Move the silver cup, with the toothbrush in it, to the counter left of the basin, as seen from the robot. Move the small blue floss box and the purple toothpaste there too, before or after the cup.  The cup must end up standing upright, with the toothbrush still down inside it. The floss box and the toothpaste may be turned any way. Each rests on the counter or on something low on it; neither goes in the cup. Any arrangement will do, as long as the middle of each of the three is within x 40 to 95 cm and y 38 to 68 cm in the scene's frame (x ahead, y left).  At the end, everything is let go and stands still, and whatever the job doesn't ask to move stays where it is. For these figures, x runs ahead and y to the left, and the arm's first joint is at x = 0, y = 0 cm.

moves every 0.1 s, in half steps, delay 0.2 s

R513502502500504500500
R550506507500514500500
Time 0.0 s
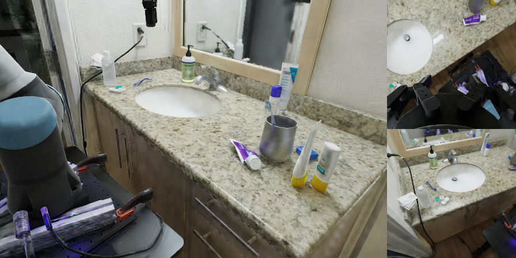C528 R473515419505600500509500400085

R606514511502528502500
R662526509502542502500
R704544501504554501500
R734566487504562501500
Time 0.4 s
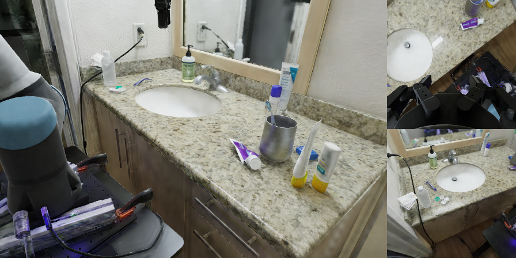C528 R489517421504600501494501400085

R749588470505566503500
R751608450505568503500
R738624434505566503500
R709630423504560501500
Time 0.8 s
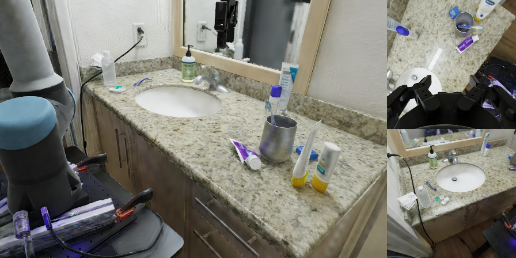C528 R533531417504600502455503411085

R673622423502552502500
R628602434502540502500
R579568455502526502500
R533534480502512502500
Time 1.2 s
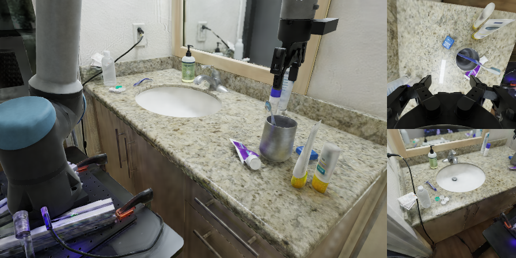C528 R564550405504600502430505429085

R507512495
R500504500
R498504498
R498504498
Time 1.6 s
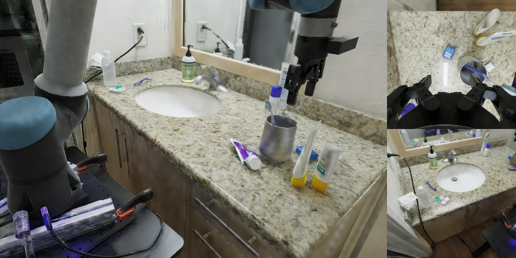C528 R571556401504600503424505435085

R498504500
hold
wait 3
R489508498500496500460
R480514493500492500460
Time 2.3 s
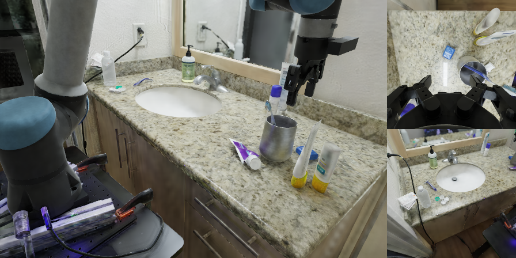C528 R571556401504600503424505435085

R478516492500492500460
R480514493500492500468
R479516494500492500484
R480512493500492498493
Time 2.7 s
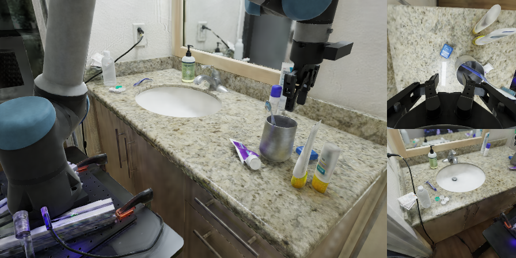C528 R568559400503600503427505432045

R487516494500492498500
R493520497500492498500
R495522497500494500500
R497524496
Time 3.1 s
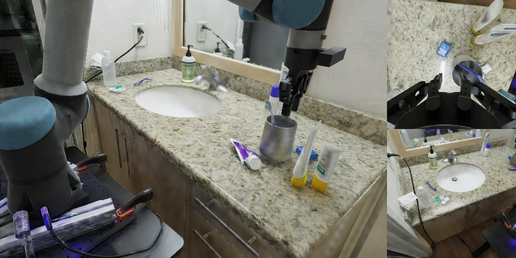C528 R565563400503600503431505428038

R498528498
R498534498
R500534498
R500534498
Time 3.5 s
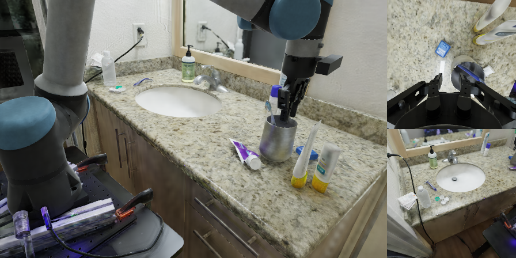C528 R565568399503600504432505427038

R500524500
R498512500500500500462
R498504500500500500462
R498502500500500500463
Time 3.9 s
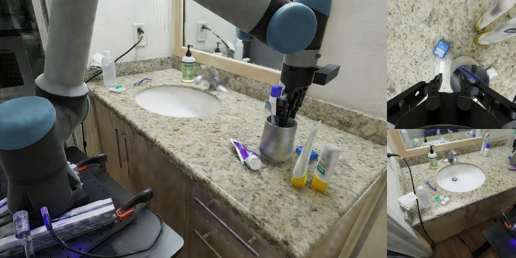C528 R565572399503600504432505427038

R500502500500500500478
R500500500500500500493
R500500500500500500495
R500500500500500500495
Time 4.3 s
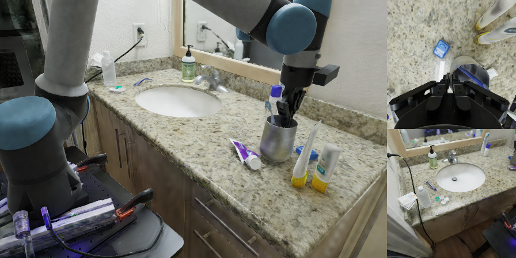C528 R565572399503600504432505427006

R500500500500500500495
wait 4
R500488500
R500476500
R500468500
R502464502
R505462503
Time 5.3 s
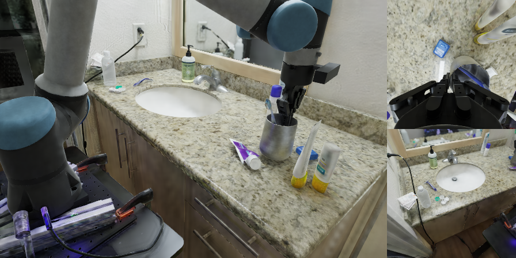C528 R564570399503600504432504427006

R505460505
R508460511
R509462515
R511462516
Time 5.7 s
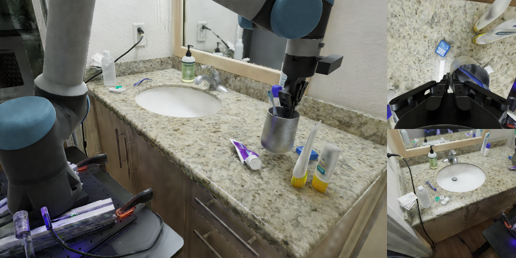C528 R565565400502600504432504427006

R511466516
R514468520
R514472520
R509482515
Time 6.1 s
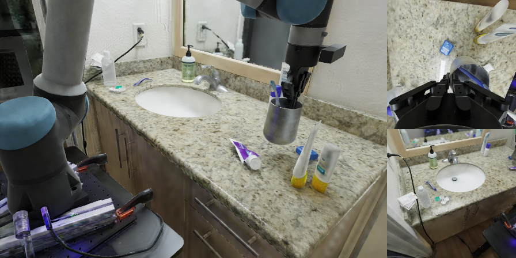C528 R567559403503600504432505427006

R503490506
hold
hold
hold
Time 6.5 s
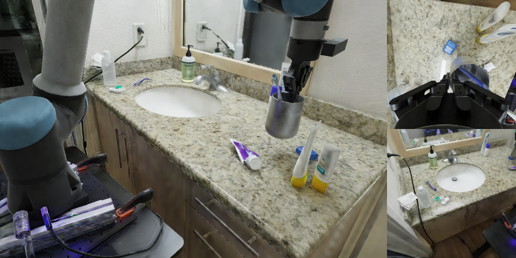C528 R567557405503600504432505427006

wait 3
R499496514500494498495
R488492555500480498495
R470484611500460500495
R446476669500440500495
R419472710500424500495
R386468741500412500495
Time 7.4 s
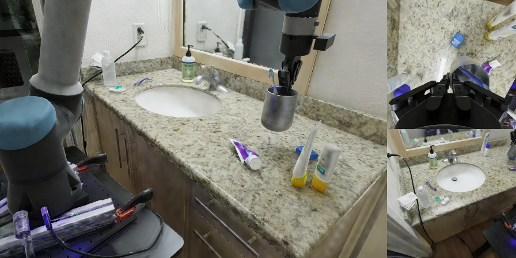C528 R563555421503600504448505415006

R354466755498402500495
R323464754498396500495
R379480659500432500495
R364480647500434502495
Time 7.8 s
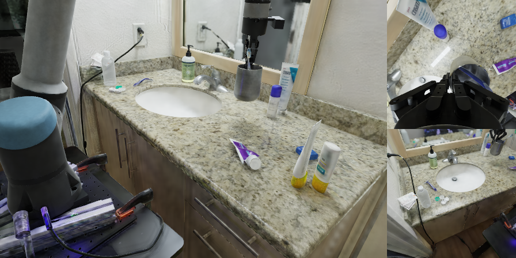C528 R538548465501600504505504400006

R337478652500428502495
R275466690500404500495
R285470656500412500495
R310476618500426500495
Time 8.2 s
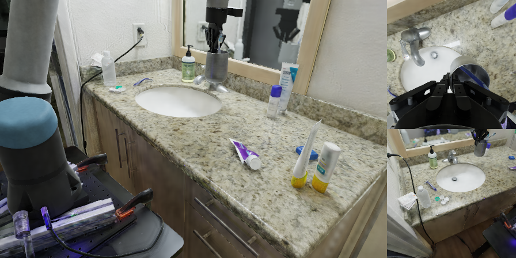C528 R514544490498600504544504410006

R351484583500444500495
R405492548500466500495
R459498520500484500495
R491502506
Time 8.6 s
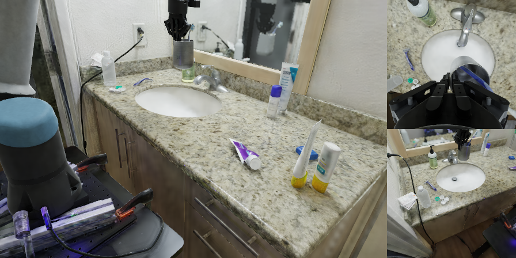C528 R480539512497600503579504439006

hold
hold
hold
R499504514500498502495
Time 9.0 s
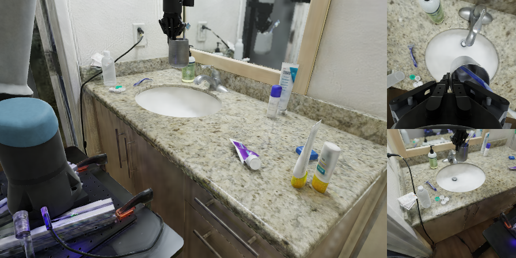C528 R479539512497600503580504441006

R495512548500492502495
R485526596500484500495
R471544638500478500495
R455562663500472500495
R438576670500470500495
